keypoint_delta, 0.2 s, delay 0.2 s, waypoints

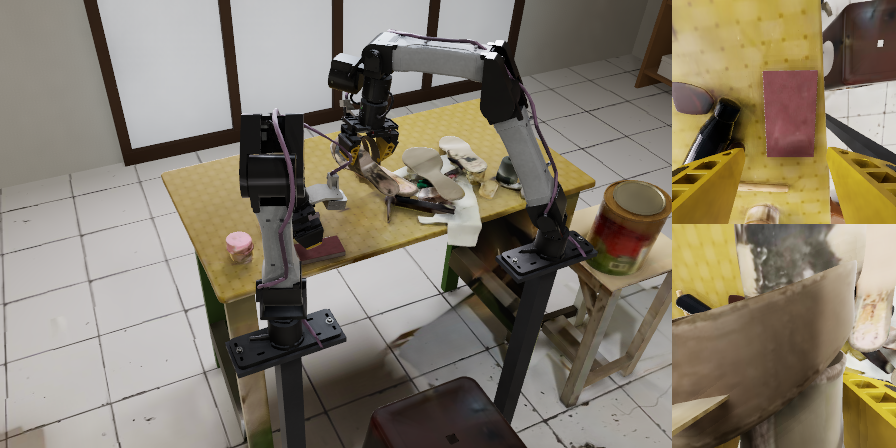R 67 726 1148, -12 99 -10, 90 15 41, 63. L -59 815 998, 23 97 8, 33 0 -94, 71. Camera 874, 0 62 78, 100 0 0

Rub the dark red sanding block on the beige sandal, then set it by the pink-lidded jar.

R511486499533505515456494488 L502501500501501507502500498
